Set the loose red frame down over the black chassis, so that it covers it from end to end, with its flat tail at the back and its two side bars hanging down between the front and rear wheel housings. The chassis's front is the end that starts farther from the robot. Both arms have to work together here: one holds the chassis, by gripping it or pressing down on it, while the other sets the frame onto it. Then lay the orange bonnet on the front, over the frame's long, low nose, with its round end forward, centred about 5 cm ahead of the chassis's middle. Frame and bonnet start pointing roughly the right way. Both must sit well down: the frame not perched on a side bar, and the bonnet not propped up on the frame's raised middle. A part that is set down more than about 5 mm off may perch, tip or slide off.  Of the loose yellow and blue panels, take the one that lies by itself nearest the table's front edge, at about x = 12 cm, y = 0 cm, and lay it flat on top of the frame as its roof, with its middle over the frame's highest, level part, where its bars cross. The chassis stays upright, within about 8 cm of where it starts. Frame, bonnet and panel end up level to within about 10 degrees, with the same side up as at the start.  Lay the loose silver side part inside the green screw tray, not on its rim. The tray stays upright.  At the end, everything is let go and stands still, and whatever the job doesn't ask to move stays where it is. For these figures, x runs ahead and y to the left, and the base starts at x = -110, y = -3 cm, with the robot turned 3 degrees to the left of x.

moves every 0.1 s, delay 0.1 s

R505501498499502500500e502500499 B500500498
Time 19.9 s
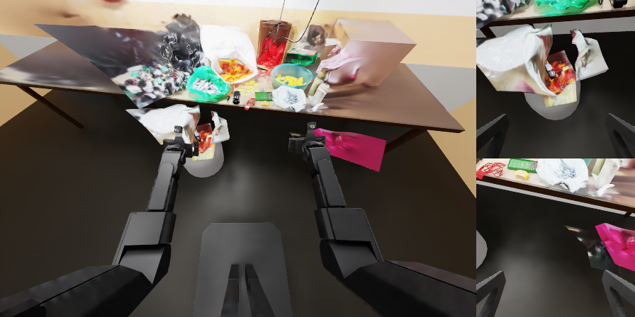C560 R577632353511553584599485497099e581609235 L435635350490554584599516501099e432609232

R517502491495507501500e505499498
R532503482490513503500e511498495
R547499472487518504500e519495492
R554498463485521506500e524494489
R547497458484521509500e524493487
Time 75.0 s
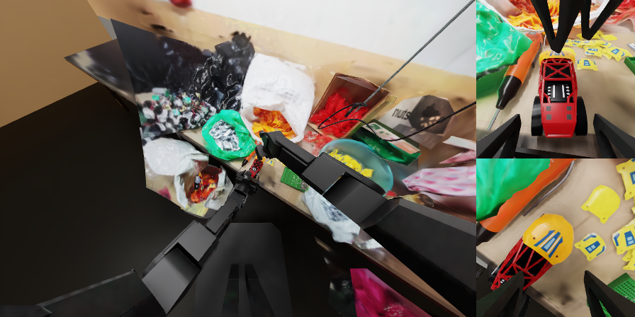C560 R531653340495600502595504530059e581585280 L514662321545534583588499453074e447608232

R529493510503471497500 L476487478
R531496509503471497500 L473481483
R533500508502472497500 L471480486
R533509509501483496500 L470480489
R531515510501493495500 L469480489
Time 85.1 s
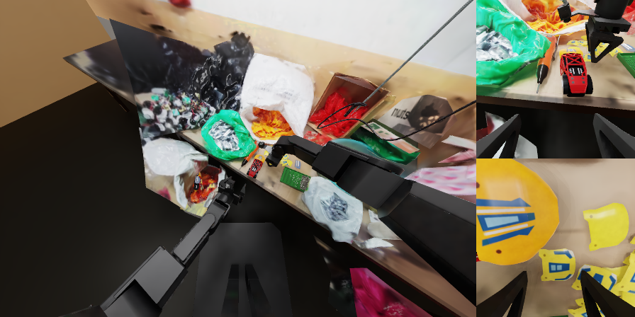C560 R547668340494600503556501583054e588576287 L500653308546534582588500452074e431606215

R500497505
R500497505
R500496505
R500496505
R500497504
hold
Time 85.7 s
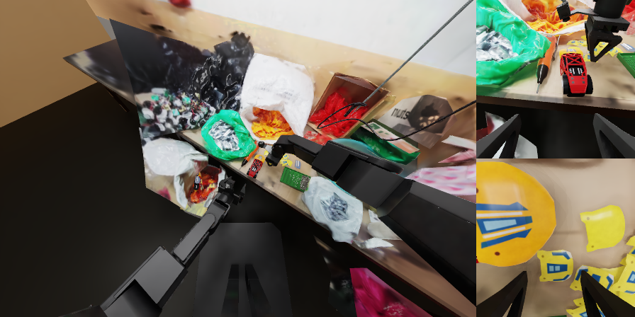C560 R547667341494600503556501583054e588576288 L500653308546534582588500452074e431606215

hold
hold
R499503500500498500500
R498506500
R499506500
R500506499
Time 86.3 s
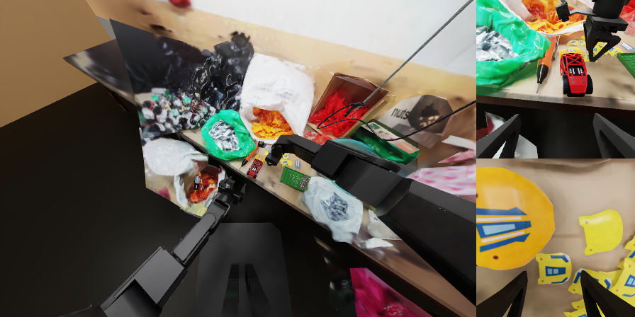C560 R547668342494600504555500583054e587576288 L500653308546534582588500452074e431606215

R501506499
R502506499
R501505499
R500504498
R501504497
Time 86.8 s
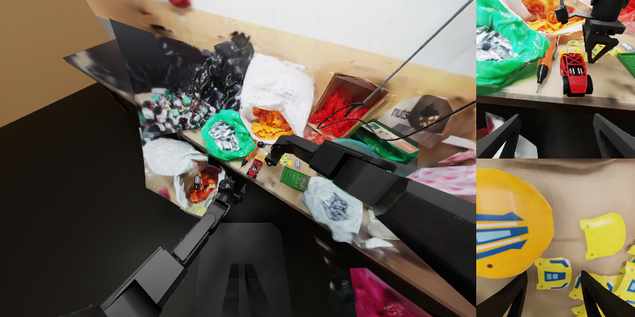C560 R546669342494600504555500583054e586576289 L500653308546534582588500452074e431606215

R501504497
R501504497
R501504497
R501504497
R501504497
R501504497
R501504497
R501503497
R501503497
R500503497
R501504497
R500503497499499500495
R501503497499499500495
R500504497500500500492
R499503497500500500492
R499502497499499500492
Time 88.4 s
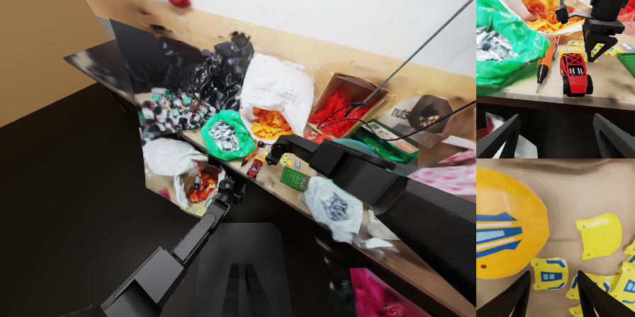C560 R547669343494600504555500584045e585575289 L500653308546534582588500452074e431606215

R498502497499499500492
R499502498500500500492
R499502498500500500492
R499502498500500500492
R499501498500500500492
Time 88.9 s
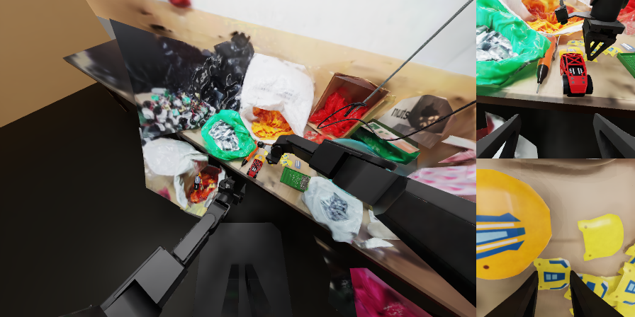C560 R547669343494600504554500584030e585575289 L500653308546534582588500452074e431606215

R499501498500500500493
R499501498
R500502497
R500502498
R500502497
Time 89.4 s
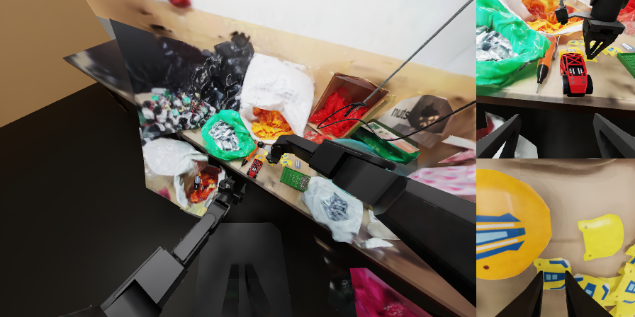C560 R547669343494600504554500584022e585576289 L500653308546534582588500452074e431606215

R500502497
R500501498
R501502498
R501502498
R501501498
R501502498
R501501499
R502501499
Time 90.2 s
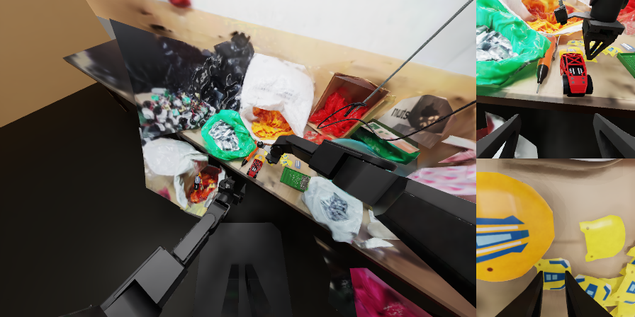C560 R546669343494600504555499584022e585576289 L500653308546534582588500452074e431606215

R501501499
hold
R500497499
R501493499
R500489501500500501530
R504486506501500501530
R507480512502501500518
R508475514502502500500
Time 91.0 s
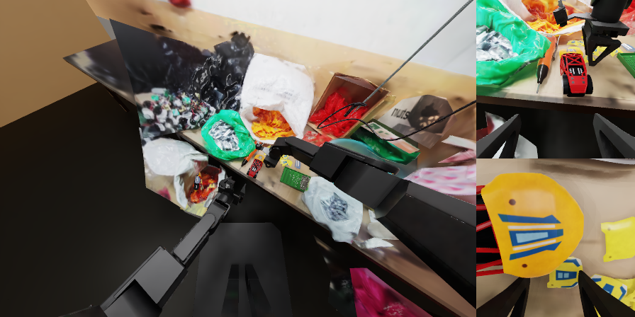C560 R544668339493600501553502585050e587577288 L500653308546534582588500452074e431606215

R505483515503501500500
R504492515504501500500
R505496514503501499500
R505498513
R507501512
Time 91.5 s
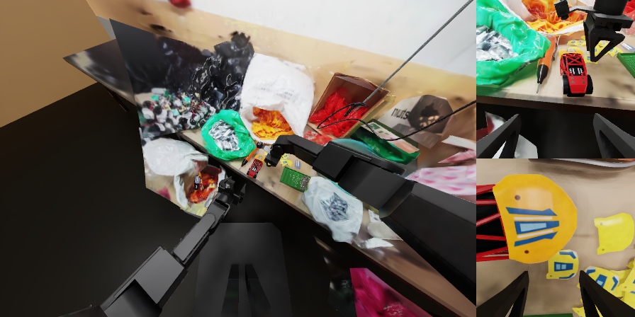C560 R545666339493600502553502585051e589576287 L500653308546534582588500452074e431606215

R506502512
R501499512
R498495512
R498493512
R499493512
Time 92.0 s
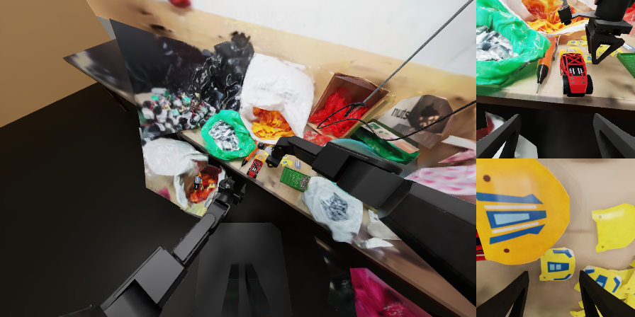C560 R547669339494600502554502584051e588576287 L500653308546534582588500452074e431606215

R499493512
R499493512
R499493511
R499494510
R500494510
R501495507
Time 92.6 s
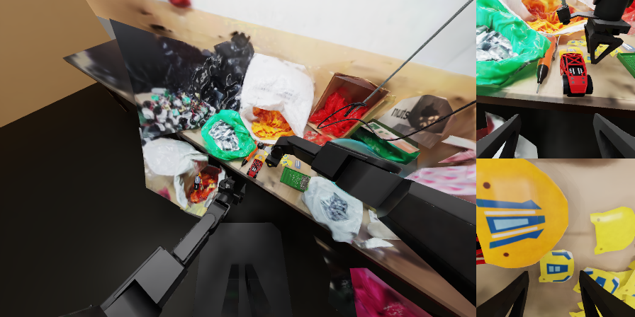C560 R547668340494600502554501584051e588576288 L500653308546534582588500452074e431606215

R500498503
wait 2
R499502499
R499503497
R499504495500499501500
R498506493
R499507493
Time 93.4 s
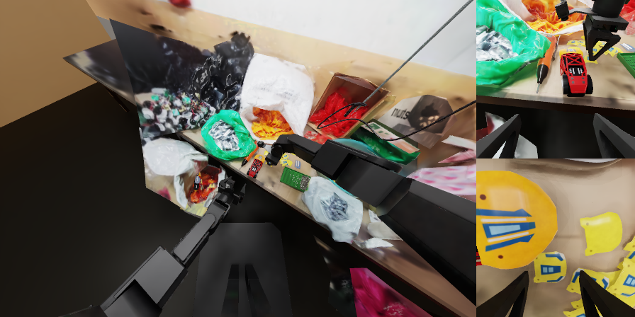C560 R546667342494600504554500584051e587575288 L500653308546534582588500452074e431606215

R500508494
R500508494
R500509494
R500507495
R500506494
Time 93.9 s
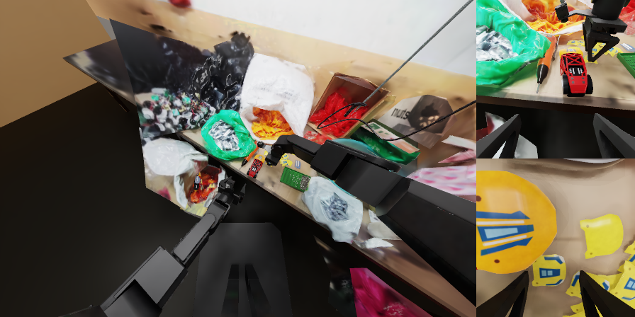C560 R546668342493600505553499585051e587576289 L500653308546534582588500452074e431606215

R500505494
R500505495
R500505495
R500505495
R500504495
R500504495
R500504496
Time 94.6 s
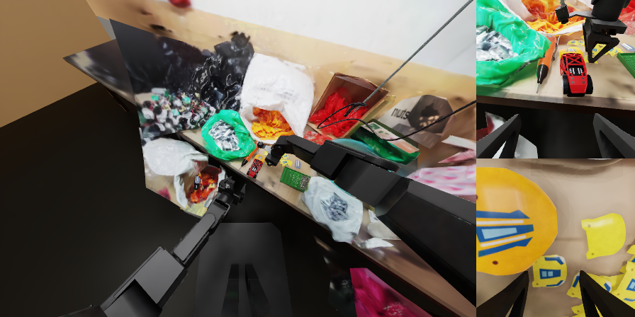C560 R546669342494600505554500584051e587576289 L500653308546534582588500452074e431606215

R500503497
R500502497
R500502497
R499502498
R499502498
R500502498
R500502498
R500502498
R500502498
R500501498
R499502498
R499501499
hold
R500501499499499500495
R499501499499499500495
R500501499500500500492
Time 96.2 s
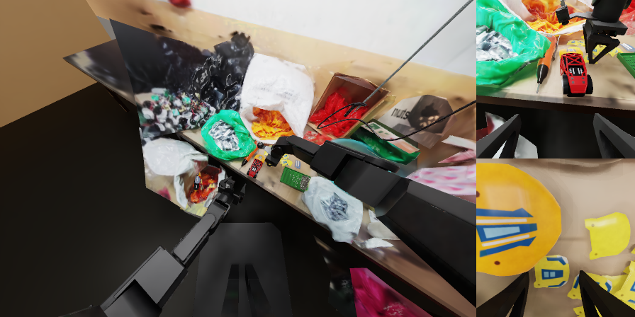C560 R546669341493600504553500585049e587576288 L500653308546534582588500452074e431606215

R500501500500500500492
R500501499499500500492
R500501499499500500492
R500501500500500500492
R500501500500500500492
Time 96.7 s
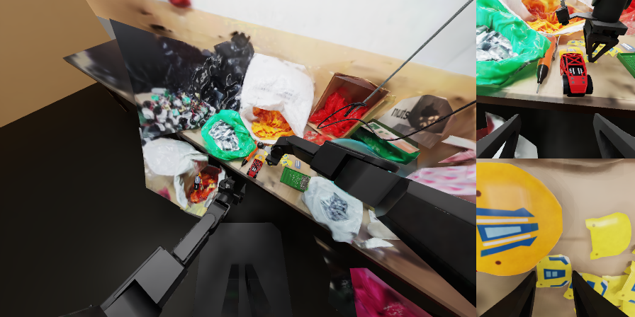C560 R546669341493600504553500585035e587576288 L500653308546534582588500452074e431606215

R500501500500500500492
R500501500500500500492
R500501500500500500495
hold
hold
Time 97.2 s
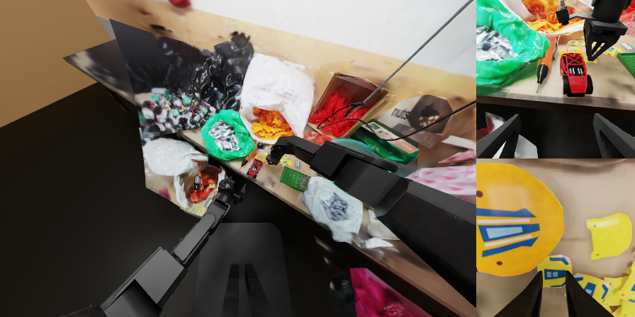C560 R546669341493600504553500585023e586576288 L500653308546534582588500452074e431606215

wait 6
R501496500
R501491500
R498491501498499497495
R496491505497498494495
R497491510500499496492
R496490514502499500492
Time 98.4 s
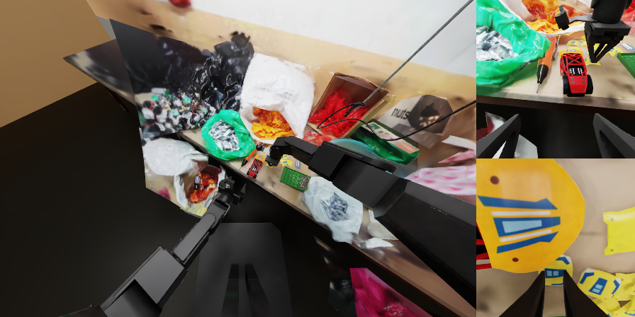C560 R546669338500600498552502585017e585576288 L500653308546534582588500452074e431606215

R499493513503500501493
R499495513
R499497512
R498499511
R498500510
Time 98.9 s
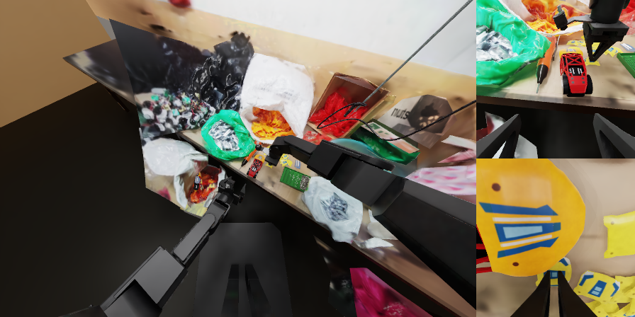C560 R546669339499600498551503586007e584576289 L500653308546534582588500452074e431606215

R499501509
R499499507e498499502
R498499502
R498499499
R499499496
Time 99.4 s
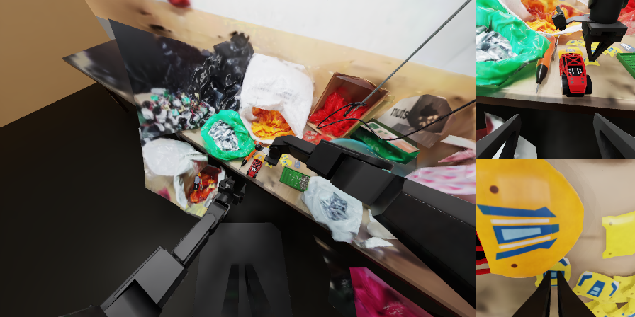C560 R545669339500600498551501586006e584576289 L500653308546534582588500452074e431606215

R499499493
R500499491
R500500490
R500500490
R503499491
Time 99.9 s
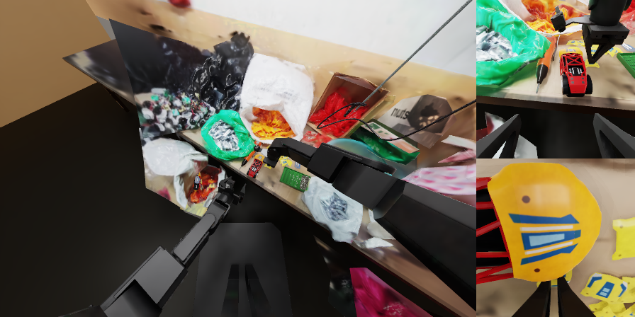C560 R543669337500600500552500586006e585578288 L500653308546534582588500452074e431606215

R503499490
R504500490
R506499491
R507499494
R508500497
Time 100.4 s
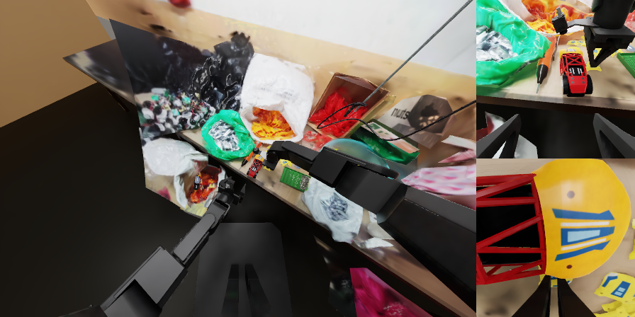C560 R542669333499600500551500586006e587579285 L500653308546534582588500452074e431606215

R509499499
R509499499
R509499499
R508499499
R508499500
R507499502
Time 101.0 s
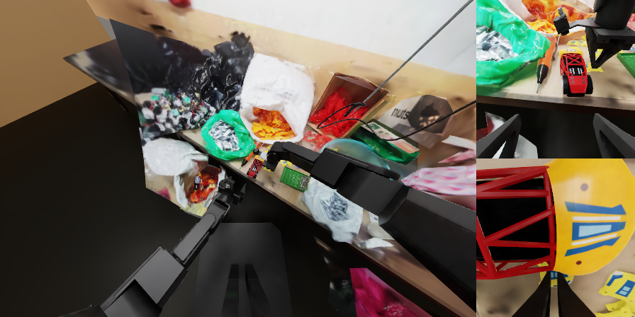C560 R542669332498600500551501586006e588579284 L500653308546534582588500452074e431606215

R506499502
R505499503
R505499503
R504499503
R503499503
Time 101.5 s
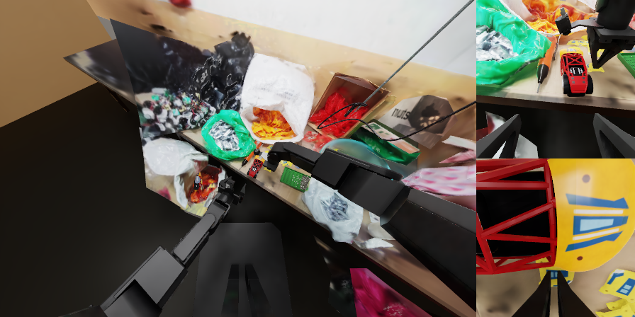C560 R543669332498600500551501586006e589579284 L500653308545534582588500452074e431606215

R503499503
R502499503
R501499503
R501499502
R501499502
R501499502
R501499502
R500500502
R500499502
R500499502
R500499502
R500500502
hold
R500497500
R500495499
R499490500
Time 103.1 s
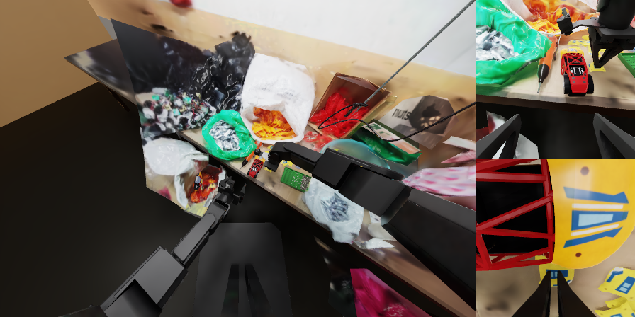C560 R541668333499600499551501586006e587577285 L497652309545534583588500452074e429605216

R495487501
R485487502502496505540
R480490502503494507540
R483495503504494507537
R486500502503494507517
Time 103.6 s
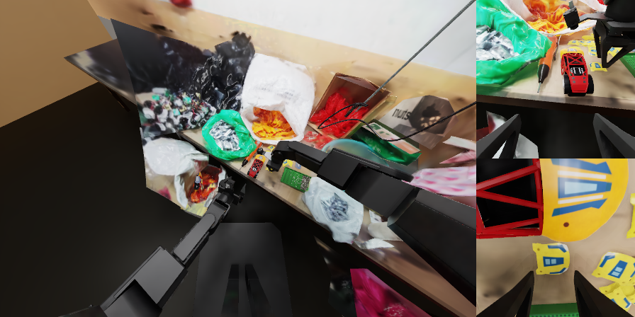C560 R543665333498600500549501587045e590576285 L497652309545534583588500452074e429605216

R489500501502496504507
R492499501
R492499500
R492499500
R492499499
R492499499
R492499500
R493499500
R493499500
R494499500
R495499500
R496499500
R497500500
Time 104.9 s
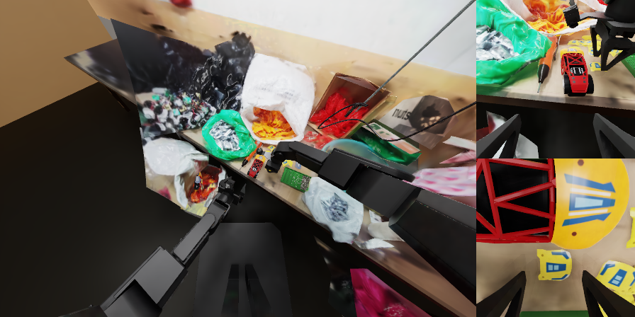C560 R542665333494600502546501589057e591576284 L497652309545534583588500452074e429605216

R498500500
R498500500
hold
R498502501
R497504501
R497505501500501499500
R496506501
R498508501
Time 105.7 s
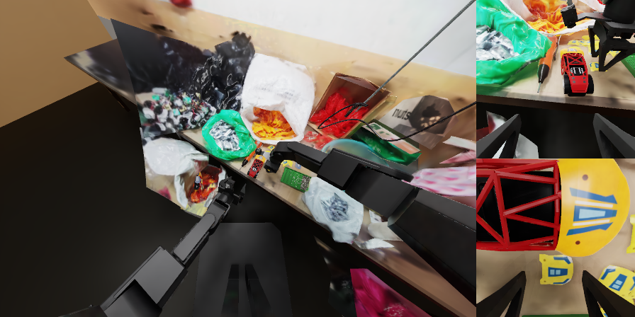C560 R540666333493600503545500589057e590576285 L497652309545534583588500452074e429605216

R502509500
R504508500
R503507500
R501505500
R500504500
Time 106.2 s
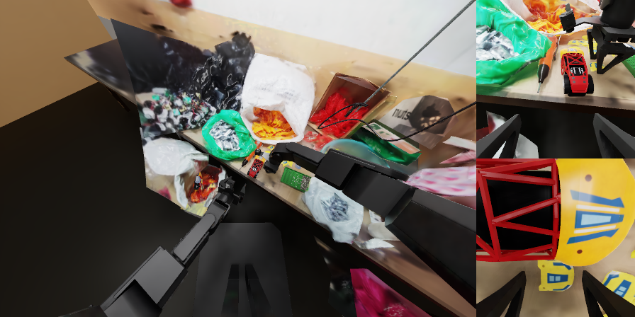C560 R540668333493600503546500589057e589577285 L497652309545534583588500452074e429605216

R501503500
R502503500
R502503500
R501503500
hold
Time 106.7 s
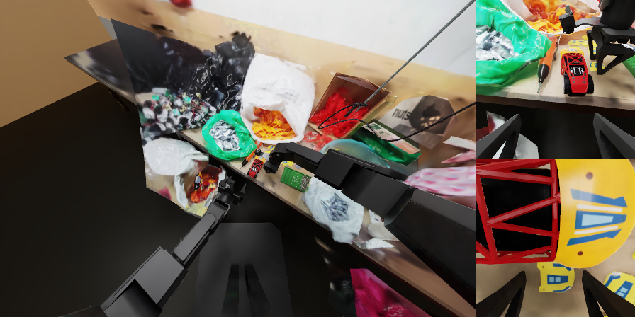C560 R540668333494600503546500589057e588577285 L497652309545534583588500452074e429605216

hold
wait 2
R501500500500501500495
R500500500500501500495
R500500500500500501492
R499500500500500501492
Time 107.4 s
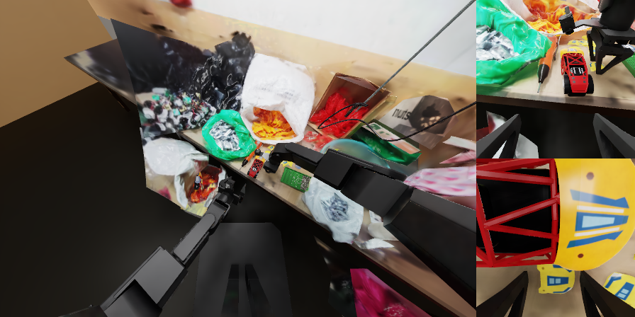C560 R540668333494600503546500589051e588577285 L497652309545534583588500452074e429605216

R501500500499501500492
R501500500499501500492
R500501500500501500492
R500501500500500500492
R499500499500500500492
